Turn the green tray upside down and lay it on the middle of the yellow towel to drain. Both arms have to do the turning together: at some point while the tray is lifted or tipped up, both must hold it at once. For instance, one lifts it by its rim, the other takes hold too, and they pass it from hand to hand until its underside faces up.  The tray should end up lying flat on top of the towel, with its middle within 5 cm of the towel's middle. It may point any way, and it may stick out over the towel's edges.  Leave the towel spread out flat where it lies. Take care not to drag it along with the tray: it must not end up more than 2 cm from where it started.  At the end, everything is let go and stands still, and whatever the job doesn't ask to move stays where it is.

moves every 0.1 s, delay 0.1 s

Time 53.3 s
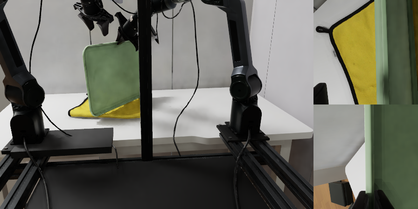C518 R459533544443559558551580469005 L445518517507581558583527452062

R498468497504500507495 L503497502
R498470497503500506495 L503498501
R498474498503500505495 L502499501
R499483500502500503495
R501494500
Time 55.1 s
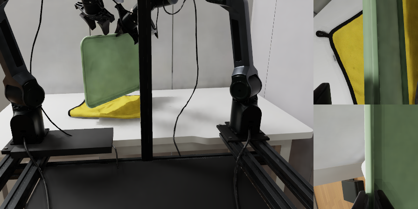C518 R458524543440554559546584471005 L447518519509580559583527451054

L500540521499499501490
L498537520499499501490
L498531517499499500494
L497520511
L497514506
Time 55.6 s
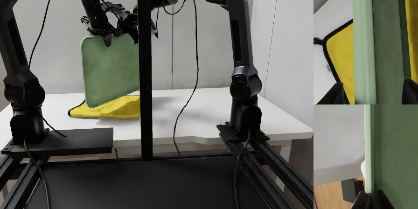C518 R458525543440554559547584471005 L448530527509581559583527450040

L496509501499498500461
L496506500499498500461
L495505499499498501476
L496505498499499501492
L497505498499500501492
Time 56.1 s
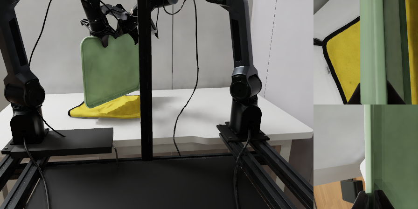C518 R458525543440554559547583471005 L447531528509580559584526452009

L497505498499500501492
L497505498
L497504498
R499498501500500501533 L497503498
R499498501500500501533 L497502499
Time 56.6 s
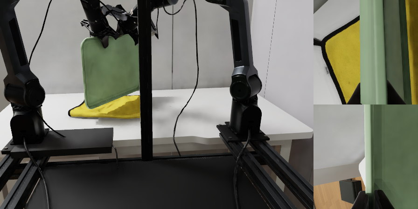C518 R458525543440554559547583471014 L447533527508581559584526452009

R499499500500500501523 L497500499
R500502500 L500495501
R500503500 L501494502
R500503500 L501494502
R500502500 L501495502
R500502500 L501495502
R500502500 L501495502
R500503499 L501495501
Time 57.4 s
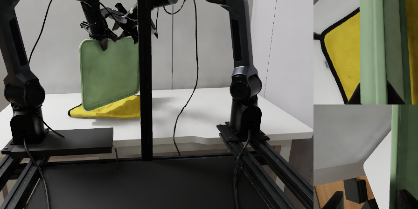C518 R458524543439553559545584471037 L447534527507582557583527451009

R501503500 L501496501
R501503500 L501497501
R501503500 L501497501
R501504499 L501497501
R501503499 L501497501
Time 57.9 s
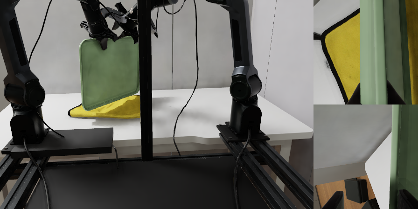C518 R458523543439552559545585472037 L446534527507582557583527451009

R501503499 L501498501
R501504500 L501498500
R501504500
R501504500
R500503500
R500503500
R500502500
R500502500
R500502500
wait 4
R510493490 L490499506501499502492
R521484480 L479499512503499505492
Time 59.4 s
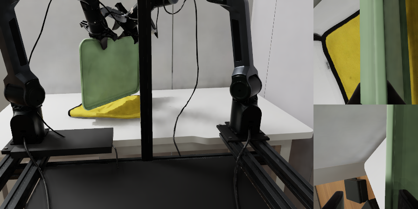C518 R459524543439553559546584471037 L446533527507581558583527451009

R532473469500500500509 L463501520506500509492
R537465462501500500509 L451503526508501513492
R532468465501499500508 L452511525509501516492
R527475472 L457518520509501518492
R515486484 L477524509508501516492
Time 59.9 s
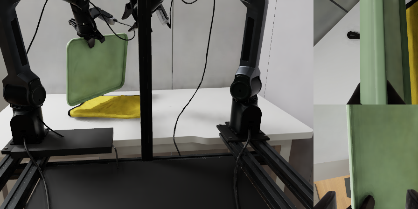C518 R472512531440553560545584471049 L429534536495575566579544457009

R507495491 L494526501507501514492
R501499495 L509527495506501512492
R499500496 L518527491506501512492
R499499496 L521528489505501513514
R499498496 L519528488505501514507
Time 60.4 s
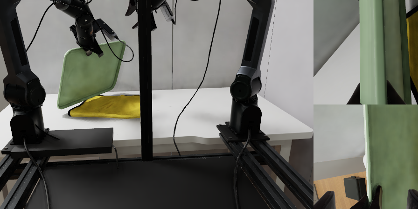C518 R474511529440553560546584471049 L432542535485565574571560462011

R500498497 L515525487504499514509
R500499498 L512528484503498514500
L517537479500497512512
L523544475499496510510
L527555472498496509517
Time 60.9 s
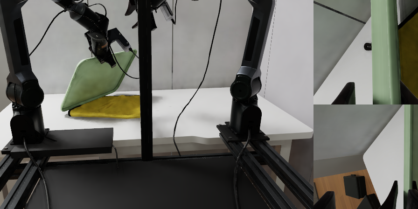C518 R474511528439553559546584472049 L446549530483558579564568464029

L527562471498496509513
L522567474499496509519
L517569477501496508513
L509566482502497508515
L503561486502497508510
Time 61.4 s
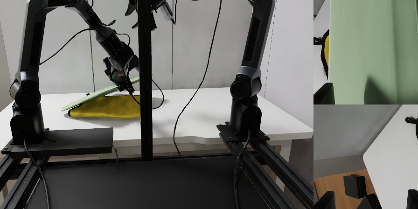C518 R474511528439553559546584472049 L461574520480561577563568463058

L496548491503498508508
L492537494503498507500
L490519498504498506500
L489507500504498506500
L489501501504499506500
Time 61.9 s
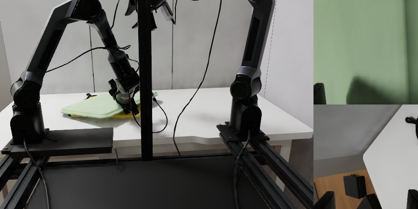C518 R474511528439553559546584472049 L463589518479561576563568463066

L488499501504499507500
L488499500504499507500
L488500500504499507500
L489500500503499506500
L491500500502499504500
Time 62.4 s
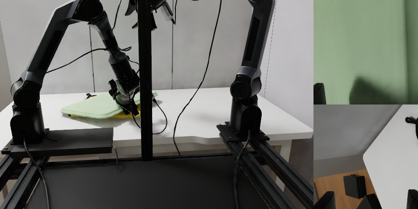C518 R474511528439553559546584472049 L462589518477558578561571465066

L493500499501499503500
L495501499
L498501499
hold
hold
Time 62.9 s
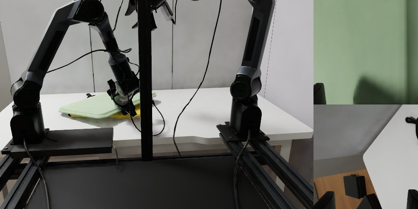C518 R474511528439553559546584472049 L460589518475557578559573466066

hold
L502500498499500498500
L504499497498500496500
L507500495496500494500
L511500494495500492500
L514501493494500490500
L516501492494500490500
L520499491495500490500
L522497490496500491500
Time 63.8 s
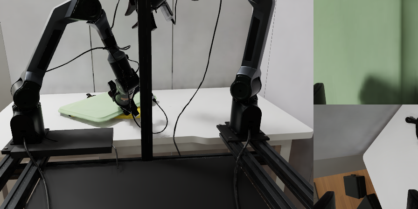C518 R474511528439553559546584472049 L463590515479564574565566462066

L524486490497500492500
L525478489496501493500
L521468491497501495500
L517462494497501496500
L512468496498501498500
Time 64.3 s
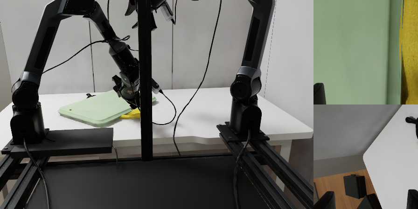C518 R474511528439553559546584472049 L470580512483566573570560461066

L508475498
L506487498
L506493499
L507497499
L507497500499502498500
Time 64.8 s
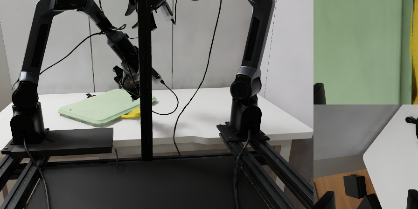C518 R474511528439553559546584472049 L470575511482567572569561461066

L508497500499502497500
L508497500499502497500
L507498500
L505500500
L503501500
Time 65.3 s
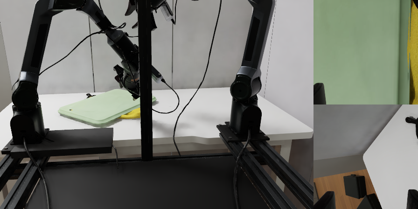C518 R474511528439553559546584472049 L472574511484567572570559460066

L502501500
hold
hold
hold
hold
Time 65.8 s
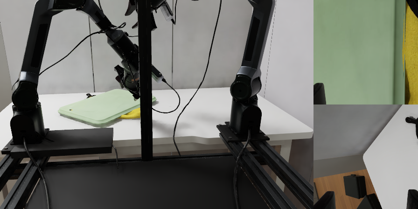C518 R474511528439553559546584472049 L472574511485568572570559460066

hold
hold
hold
hold
hold
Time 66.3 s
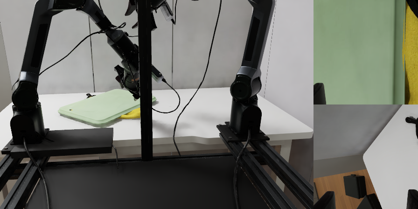C518 R474511528439553559546584472049 L472574511485568572570559460066

hold
hold
hold
hold
hold
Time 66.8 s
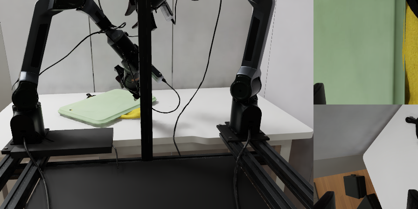C518 R474511528439553559546584472049 L472574511485568572570559460066

done
